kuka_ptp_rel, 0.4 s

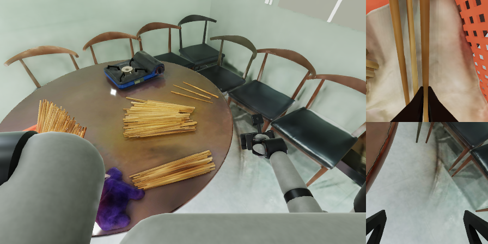R joints 6 13 0 -97 0 40 0, 585 -269 30, 73 -11 -67, 2 -98 18, 89. L joints -4 102 -45 -102 12 0 -32, 260 492 51, 2 -8 -100, -93 -36 1, 5. Torso joints 700. Base. Camera 64 61 662, 70 -1 -71, -1 -100 1

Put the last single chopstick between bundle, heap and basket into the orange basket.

L: PTP_REL {A1 0.00, A2 -0.13, A3 0.23, A4 0.04, A5 0.00, A6 0.27, A7 0.00}
L: GRIP(0.0)
